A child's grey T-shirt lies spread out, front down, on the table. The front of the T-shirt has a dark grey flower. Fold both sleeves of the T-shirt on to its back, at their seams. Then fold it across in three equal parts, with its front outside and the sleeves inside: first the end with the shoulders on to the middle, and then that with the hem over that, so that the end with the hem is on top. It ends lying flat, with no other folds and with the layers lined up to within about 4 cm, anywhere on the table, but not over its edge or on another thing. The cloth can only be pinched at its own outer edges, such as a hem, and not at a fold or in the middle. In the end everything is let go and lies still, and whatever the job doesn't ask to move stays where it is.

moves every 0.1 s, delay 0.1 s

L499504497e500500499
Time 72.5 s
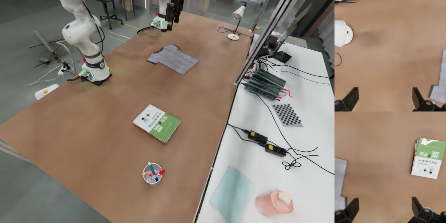C553 R514569431497600501465500406087e405520468 L633566639502600495445497417088e529521697

L497517487501500500500e499500497
L493535474503499500500e498500494
L487553462504499499500e497501491
L479566455505500498500e495500490
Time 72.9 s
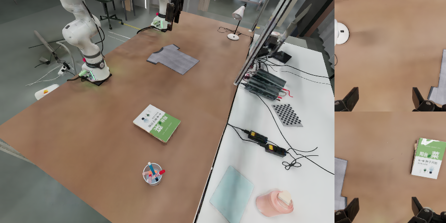C553 R514569431497600501465500406087e405520468 L630578629501600499445500416088e528522695

L468576452505501497500e492500490
L455584451505502497500e491500488
L443591453505504496500e490500487
L431593460504505496500e489500488
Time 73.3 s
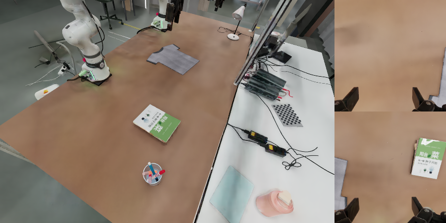C553 R514569431497600501465500406087e405520468 L611613609504600506442508419088e525522689

L422591469503505496500e488500488
L415587481502506496500e488500489
L411581492501507497500e487500490
L411573503500507498500e487500491
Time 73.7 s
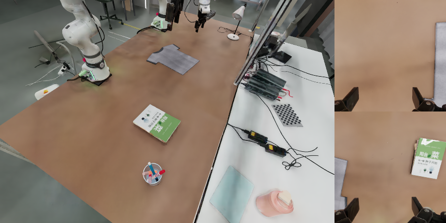C553 R514569431497600501465500406087e405520468 L575650599509599510435514426088e521523684

L418561513499507500500e488500492
L428549519499506500500e490500494
L442538521499505501500e491500496
L458526518500504500500e494500496
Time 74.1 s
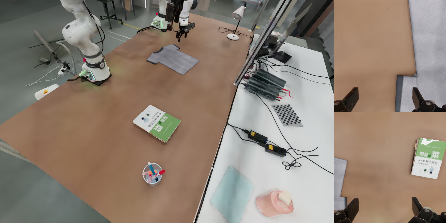C553 R514569431497600501465500406087e405520468 L543672606509599509428513432088e517523681

L476514511e496500498
L493504503e499500499
hold
L502500499
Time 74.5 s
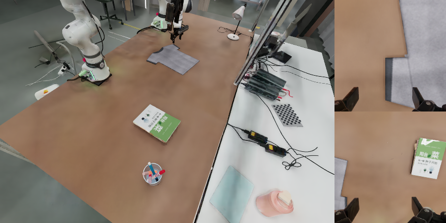C553 R514569431497600501465500406087e405520468 L537676608509599509427513433088e515523680

hold
hold
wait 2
L501503499500500501460
L502505498500501501460
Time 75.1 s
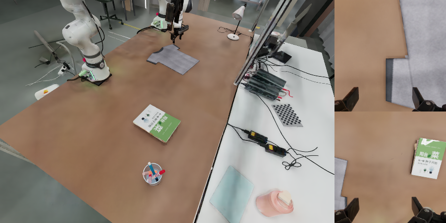C553 R514569431497600501465500406087e405520468 L538676608509599509427513433086e516523679

L503507497499501501460
L502507497499500500464
L502507498500500500473
L502507498500500500482
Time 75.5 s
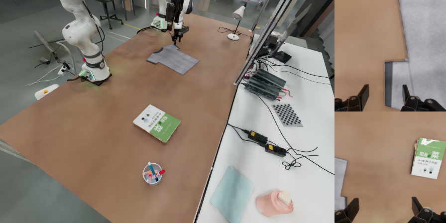C553 R514569431497600501465500406087e405520468 L539679608509599508426512434049e517524677

L503506497500500500491
L502505498
L500504499
L499505500
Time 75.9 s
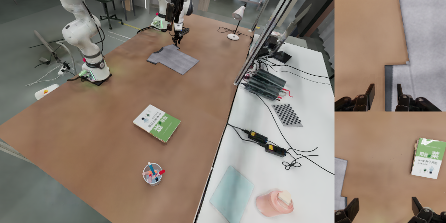C553 R514569431497600501465500406087e405520468 L539681607509599508426512434040e519526675

L499506502
L500506502
L499506502
L499505502
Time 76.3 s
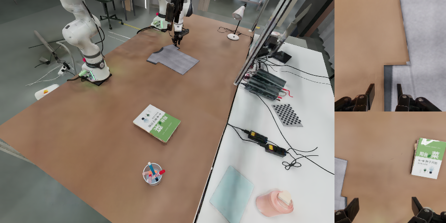C553 R514569431497600501465500406087e405520468 L539683608509599508426512434040e520527673

L498506502
L499506502
L499506502
L499506502
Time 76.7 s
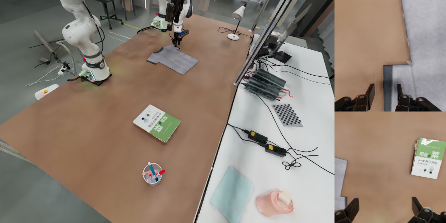C553 R514569431497600501465500406087e405520468 L539685608509599508426512434040e520527672

L500500500
hold
hold
hold
L500498500500500500460
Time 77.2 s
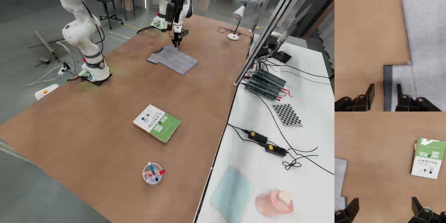C553 R514569431497600501465500406087e405520468 L539685608509599508426512434040e520527672

L500496500500500500460
L500497501500500500463
L500498501500500500472
L499500501500500500481
